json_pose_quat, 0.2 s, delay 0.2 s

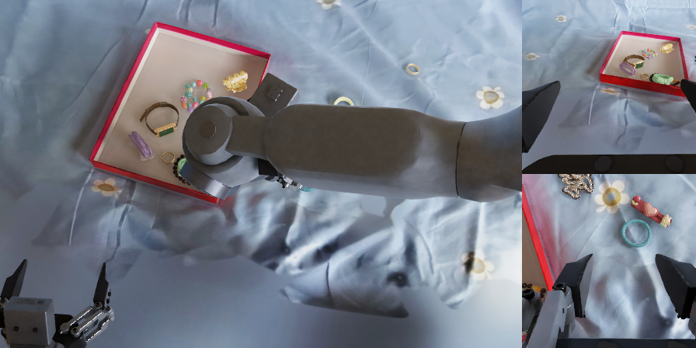R 567 -83 95, 33 -28 -90, -67 -74 -1, 54. L 418 213 191, 95 -15 -26, -16 -99 -1, 98. Camera 101 6 997, 45 -5 -89, -12 -99 0
{"right": {"position": [0.567, -0.083, 0.095], "rotation": [0.073, 0.910, -0.351, 0.207], "gripper": 0.054}, "left": {"position": [0.418, 0.213, 0.191], "rotation": [0.045, 0.792, -0.068, 0.605], "gripper": 0.098}}

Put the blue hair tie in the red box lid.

{"right": {"position": [0.555, -0.096, 0.091], "rotation": [0.086, 0.897, -0.386, 0.198]}}
